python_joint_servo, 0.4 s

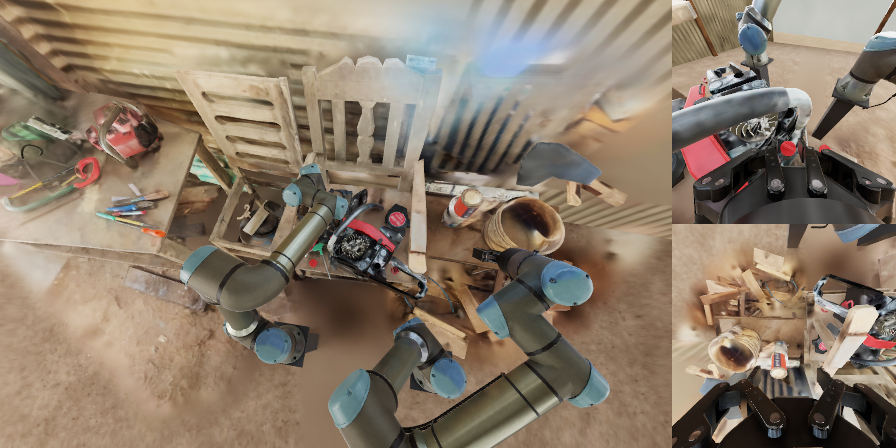R joints 44 -127 110 -95 -71 -40, 372 -369 420, 48 -1 -88, 2 100 0, 87. L joints 71 -71 93 -83 -118 -39, 448 159 167, -57 -31 -76, -48 88 0, 35. Camera 81 3 1206, 38 13 -92, 16 -98 -8
right.servo_j([0.761, -2.211, 1.913, -1.653, -1.237, -0.705])
right.gripper.move(0.087)
left.servo_j([1.247, -1.245, 1.625, -1.441, -2.067, -0.679])
left.gripper.move(0.035)

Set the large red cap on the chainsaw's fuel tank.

left.servo_j([1.296, -1.367, 1.668, -1.564, -2.026, -0.913])
left.gripper.move(0.036)
